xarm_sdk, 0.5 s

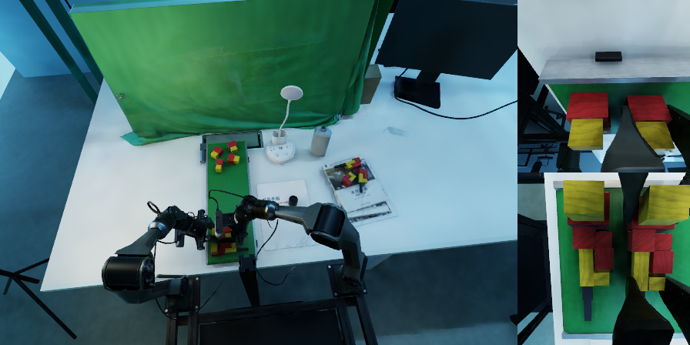R 182 92 57, 1 26 -97, 100 1 1, 31. L 179 174 59, 1 -50 -87, 100 1 1, 38. Camera -173 15 1040, 53 -3 -85, -8 -100 -2
right.set_servo_cartesian([182.3, 92.5, 57.3, 179.1, -15.1, 90.7])
right.set_gripper_position(264)
left.set_servo_cartesian([179.4, 173.8, 58.6, 179.4, 29.9, 90.3])
left.set_gripper_position(321)

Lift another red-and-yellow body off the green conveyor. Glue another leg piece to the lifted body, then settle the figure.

right.set_servo_cartesian([182.9, 93.5, 55.3, 179.0, -15.3, 90.7])
right.set_gripper_position(389)
left.set_servo_cartesian([179.1, 172.4, 56.5, 179.8, 30.2, 90.7])
left.set_gripper_position(422)
